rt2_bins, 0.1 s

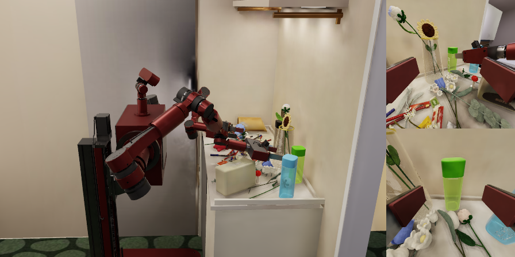R 654 61 157, 96 9 -25, 9 -100 0, 84. L 487 236 196, 88 -48 0, -48 -88 0, 86. Base. Head 22 38. Camera 243 -1502 856, 1 94 -34, 100 -1 0

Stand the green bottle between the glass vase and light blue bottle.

0 126 128 130 128 128 128 22 128 128 128 128 128 128 16 128 128 128 128 128
